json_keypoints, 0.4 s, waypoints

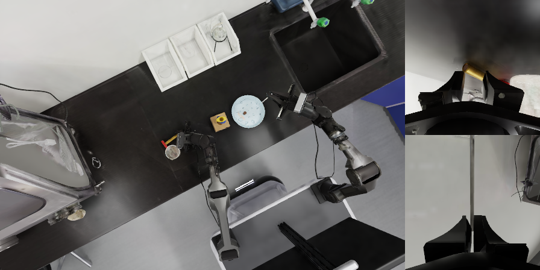R 558 -157 338, 78 63 1, -63 78 1, 2. L 619 282 20, 51 56 -65, -83 52 -21, 25. Camera 461 208 1237, 8 -4 -100, -45 -89 0
{"right": {"points": [464.8, -233.0, 337.2, 564.8, -165.8, 338.1, 550.9, -148.7, 338.3]}, "left": {"points": [557.3, 214.6, 98.1, 600.1, 293.8, 15.7, 637.2, 270.8, 24.9]}}

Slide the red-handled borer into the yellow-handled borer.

{"right": {"points": [464.8, -233.0, 337.1, 564.2, -165.0, 338.0, 551.5, -149.5, 338.2]}, "left": {"points": [557.0, 214.2, 95.4, 609.2, 287.1, 14.9, 625.9, 276.8, 19.0]}}
